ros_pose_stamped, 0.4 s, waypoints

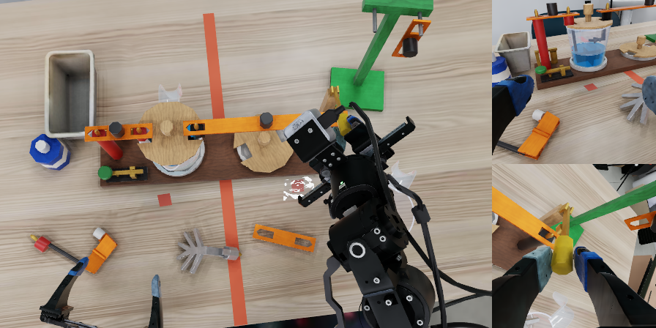R 318 -172 186, 79 -15 -60, 32 -73 60, 16. L 184 154 94, 92 -39 6, -38 -92 -6, 93. Camera 132 -15 817, 24 -4 -97, -15 -99 0
right_pose: {position: {x: 0.3176, y: -0.1721, z: 0.1860}, orientation: {x: 0.846, y: 0.291, z: 0.388, w: 0.223}}
right_gripper: {position: 0.0158}
left_pose: {position: {x: 0.1842, y: 0.1541, z: 0.0942}, orientation: {x: 0.668, y: -0.154, z: 0.717, w: 0.125}}
left_gripper: {position: 0.0928}

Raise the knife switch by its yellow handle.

right_pose: {position: {x: 0.3361, y: -0.1740, z: 0.2066}, orientation: {x: 0.896, y: 0.317, z: 0.264, w: 0.164}}
right_gripper: {position: 0.0000}
